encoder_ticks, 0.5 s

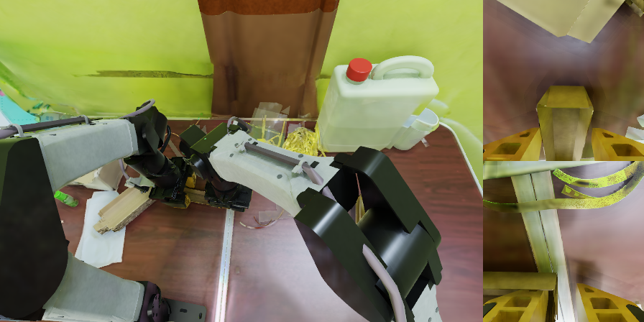R joints 54 131 101 -60 0 57, 253 123 15, -2 0 -100, -4 -100 0, 19. L joints 10 96 52 -48 15 -79, 261 235 29, 1 -25 -97, 100 -2 1, 34. Camera 63 30 575, 48 14 -87, 17 -98 -7
2661,3544,3195,1364,2043,2692,19,2160,3142,2637,1503,2215,1155,34

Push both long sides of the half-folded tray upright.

2638,3427,3124,1400,1987,2673,20,2146,3154,2622,1522,2189,1138,34
